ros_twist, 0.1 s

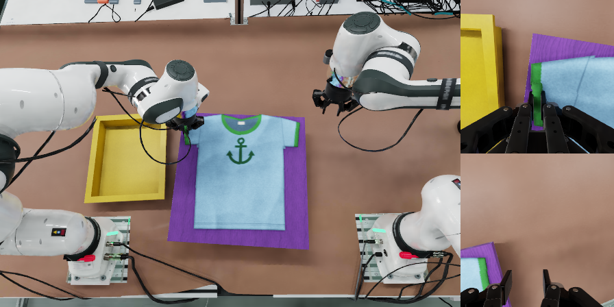R 378 -292 224, -4 -13 -99, -28 -95 14, 43. L 364 205 125, -2 14 -99, 8 -99 -14, 12. Camera -42 23 1043, 32 2 -95, -1 -100 -3

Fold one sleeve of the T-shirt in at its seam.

right_twist: {linear: {x: 0.000, y: 0.000, z: 0.000}, angular: {x: 0.00, y: 0.00, z: 0.00}}
right_gripper: {position: 0.042}
left_twist: {linear: {x: -0.004, y: -0.002, z: 0.001}, angular: {x: 0.00, y: 0.00, z: 0.00}}
left_gripper: {position: 0.000}
